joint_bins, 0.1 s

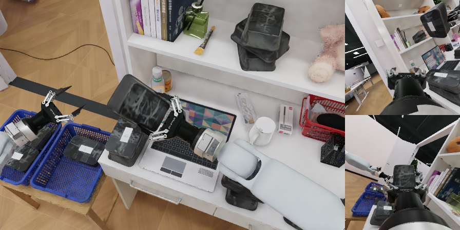R joints 7 50 -61 104 46 8 -3, 504 145 379, 34 94 -3, 84 -29 46, 99. L joints 79 -35 -38 -76 -36 -31 36, 573 435 249, 86 -51 3, -44 -77 -46, 82. Camera 87 -55 1003, 55 16 -82, 27 -96 0

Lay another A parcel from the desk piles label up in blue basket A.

126 131 128 126 126 129 132 144 125 122 125 128 128 129 134 205
